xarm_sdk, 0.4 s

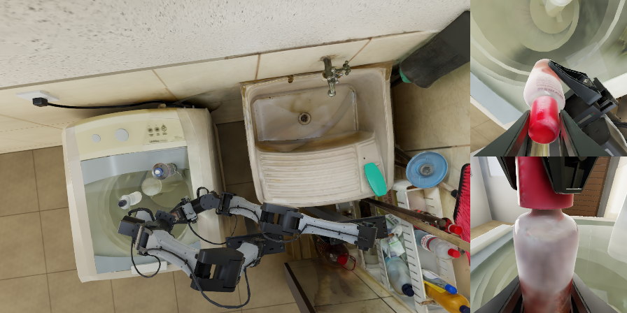R 130 491 129, -30 95 -3, 95 30 4, 37. L 128 489 215, 0 -3 -100, 87 -49 2, 27. Camera 287 228 1379, 4 -1 -100, -14 -99 0
right.set_servo_cartesian([130.2, 490.5, 128.6, 129.5, -87.2, 158.2])
right.set_gripper_position(324)
left.set_servo_cartesian([127.9, 489.4, 214.8, 179.0, 1.2, 60.7])
left.set_gripper_position(235)

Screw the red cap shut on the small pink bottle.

right.set_servo_cartesian([129.9, 491.0, 127.7, 144.4, -87.2, 143.4])
right.set_gripper_position(0)
left.set_servo_cartesian([129.9, 490.5, 214.9, 178.7, 0.5, 60.2])
left.set_gripper_position(368)
